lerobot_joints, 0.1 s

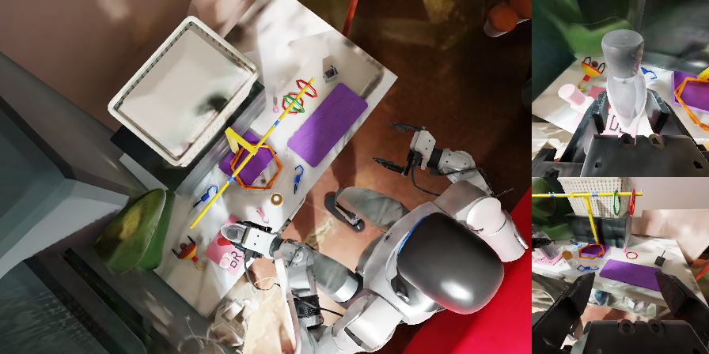R joints 46 -6 -21 -35 19 2 41, 164 -210 156, 93 26 -28, 26 -96 -3, 82. L joints -9 39 -37 -18 -52 9 62, 304 176 85, 84 29 -46, 32 -95 -1, 41. Camera 246 141 1170, 8 -11 -99, -78 -63 0
{"right_j1.pos": 45.7, "right_j2.pos": -6.1, "right_j3.pos": -21.1, "right_j4.pos": -35.1, "right_j5.pos": 19.5, "right_j6.pos": 1.8, "right_j7.pos": 41.4, "right_grip.pos": 100, "left_j1.pos": -9.1, "left_j2.pos": 38.7, "left_j3.pos": -36.7, "left_j4.pos": -18.3, "left_j5.pos": -51.6, "left_j6.pos": 9.4, "left_j7.pos": 62.4, "left_grip.pos": 50}

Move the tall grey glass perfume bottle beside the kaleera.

{"right_j1.pos": 45.7, "right_j2.pos": -6.1, "right_j3.pos": -21.1, "right_j4.pos": -35.1, "right_j5.pos": 19.5, "right_j6.pos": 1.8, "right_j7.pos": 41.4, "right_grip.pos": 100, "left_j1.pos": -6.2, "left_j2.pos": 39.4, "left_j3.pos": -36.4, "left_j4.pos": -21.4, "left_j5.pos": -50.8, "left_j6.pos": 7.7, "left_j7.pos": 64.4, "left_grip.pos": 0}
